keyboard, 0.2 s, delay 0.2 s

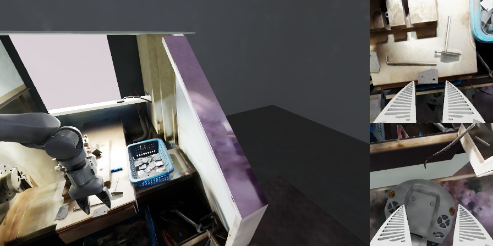R 88 854 147, -6 98 20, 96 0 27, 119. L -354 602 353, 1 100 -1, 95 0 30, 68. Base. Camera 647, 0 50 87, 100 1 0

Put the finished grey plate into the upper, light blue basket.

L> a1 f3 x1
